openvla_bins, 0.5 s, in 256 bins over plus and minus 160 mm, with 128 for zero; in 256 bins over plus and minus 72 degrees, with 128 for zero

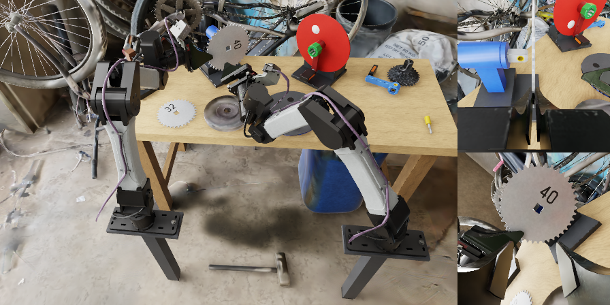R 20 -260 1057, -8 -91 41, 66 26 70, 61. L -67 -319 1103, 88 -41 24, 47 65 -59, 4. Camera 1332, -6 -62 -78

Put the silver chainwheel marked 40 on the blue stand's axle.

128 128 128 128 128 128 177 128 127 127 128 127 127 0
